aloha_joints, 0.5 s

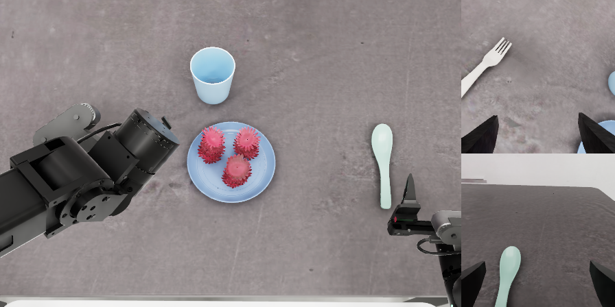R joints -2 1 1 -12 1 -2, 236 -314 113, 97 -6 -22, -5 -100 5, 88. L joints -46 79 55 -42 -34 -74, 281 154 124, 64 14 -76, 50 -82 26, 66. Camera -5 6 730, 42 -2 -91, 0 -100 2
[-0.808, 1.373, 0.954, -0.727, -0.593, -1.293, 0.75, -0.037, 0.016, 0.010, -0.202, 0.023, -0.035, 1.00]

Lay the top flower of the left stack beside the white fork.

[-0.779, 1.756, 1.465, -1.106, -0.364, -1.639, 0.67, -0.037, 0.016, 0.010, -0.202, 0.023, -0.035, 1.00]
